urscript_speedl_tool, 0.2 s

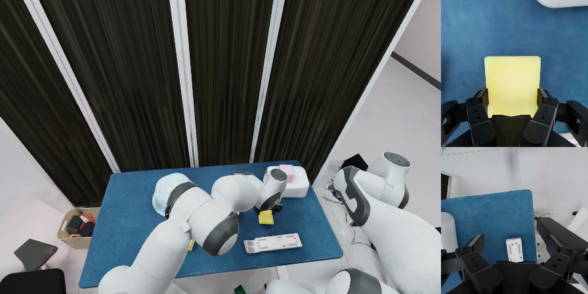R 521 816 429, 0 100 0, 0 0 -100, 85. L 249 1063 557, -1 100 0, 100 1 -2, 62. Camera 1106, 1 72 69, 100 -2 0

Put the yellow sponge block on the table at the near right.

speedl(in_tool([0.000, 0.000, 0.000, 0.00, 0.00, 0.00]), a=5) # right
rq_move(0) # right
speedl(in_tool([0.001, -0.001, 0.047, 0.00, 0.00, 0.00]), a=5) # left
rq_move(67) # left
